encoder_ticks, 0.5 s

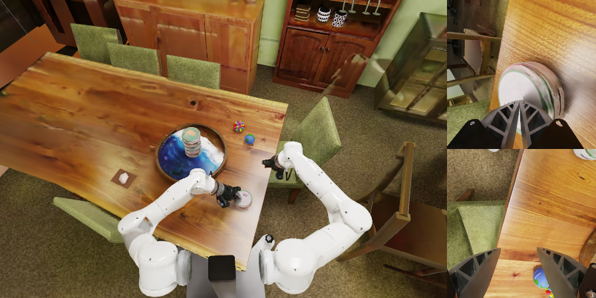R joints 156 30 -157 -95 -43 -51 59, 525 -245 129, 36 13 -93, 0 99 14, 44. L joints -132 54 151 -97 38 -38 -47, 385 -75 51, 1 -68 -73, -4 73 -68, 0. Camera -117 -8 1259, 56 1 -83, -1 -100 -2
3820,2394,262,969,1558,1470,2717,44,546,2660,3766,948,2482,1621,1512,0

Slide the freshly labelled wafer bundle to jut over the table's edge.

3820,2394,262,969,1558,1470,2717,44,559,2424,3677,798,2268,1765,1402,0
